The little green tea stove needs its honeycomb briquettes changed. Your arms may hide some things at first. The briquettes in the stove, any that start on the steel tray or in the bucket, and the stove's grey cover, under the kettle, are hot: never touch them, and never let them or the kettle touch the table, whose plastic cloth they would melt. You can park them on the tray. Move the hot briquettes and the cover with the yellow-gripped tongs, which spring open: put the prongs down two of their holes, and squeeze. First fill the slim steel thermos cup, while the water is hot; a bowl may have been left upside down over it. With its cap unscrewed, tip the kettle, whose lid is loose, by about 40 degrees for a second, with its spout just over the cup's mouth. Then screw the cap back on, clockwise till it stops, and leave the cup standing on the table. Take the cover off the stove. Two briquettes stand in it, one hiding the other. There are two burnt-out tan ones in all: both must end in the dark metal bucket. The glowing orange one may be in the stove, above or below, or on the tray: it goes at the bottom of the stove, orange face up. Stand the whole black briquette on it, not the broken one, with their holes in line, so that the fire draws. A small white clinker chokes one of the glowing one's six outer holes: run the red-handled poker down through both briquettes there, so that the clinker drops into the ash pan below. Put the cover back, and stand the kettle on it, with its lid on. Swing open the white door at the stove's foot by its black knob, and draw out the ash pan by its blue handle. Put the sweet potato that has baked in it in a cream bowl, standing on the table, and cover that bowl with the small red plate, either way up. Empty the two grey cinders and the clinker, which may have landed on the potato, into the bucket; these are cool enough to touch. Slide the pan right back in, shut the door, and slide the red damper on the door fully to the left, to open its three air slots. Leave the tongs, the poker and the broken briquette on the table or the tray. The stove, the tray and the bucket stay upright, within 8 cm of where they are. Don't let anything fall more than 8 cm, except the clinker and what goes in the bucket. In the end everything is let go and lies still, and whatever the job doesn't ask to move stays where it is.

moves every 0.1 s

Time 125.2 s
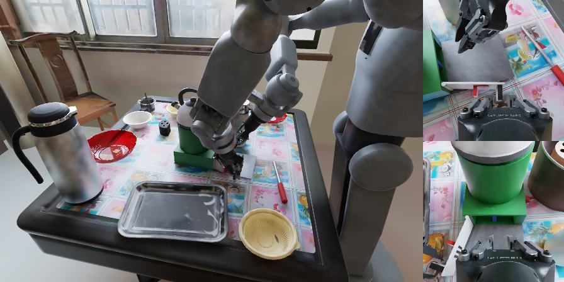C534 R518638432449585515527500596024e569541506 L525641402528591532584494445028e528495336

R480508493502500504500 L500500500500500500507
R490504498e493497492
R497502500e496496496 Le500502495
R499500502 Le500502495
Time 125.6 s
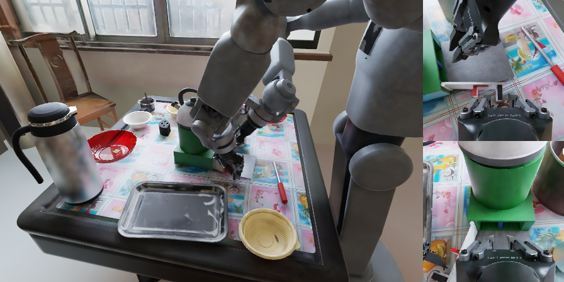C534 R514640431447583515527499596024e566541502 L525641402528591532583494445032e528495336

hold
hold
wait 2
R493509503 L496488496
R488518505 L493476492
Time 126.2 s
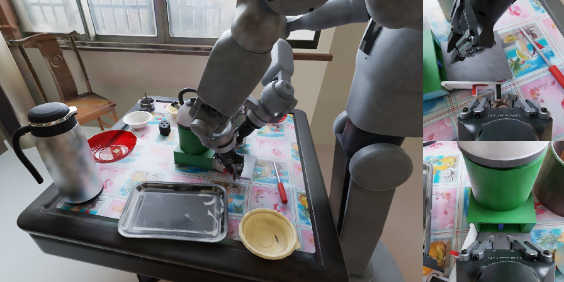C534 R512641431446583515527499596024e566542502 L525638401528591532583493445032e529494333

R485522507 L489469491501495501519
R484521507 L491470491501490501519
R485514506 L494479492501480501514
R487509505 L495485497502473501500
